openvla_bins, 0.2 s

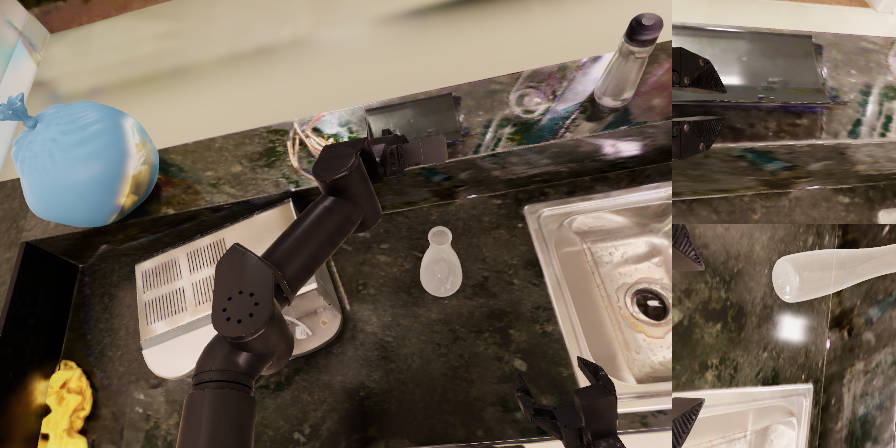R 395 262 832, -3 -44 90, 95 -30 -12, 103. L 150 -162 978, 39 -23 89, 18 97 17, 21. Camera 1048, -22 -43 -88

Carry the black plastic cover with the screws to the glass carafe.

128 128 128 128 128 128 255 127 129 124 128 128 128 70
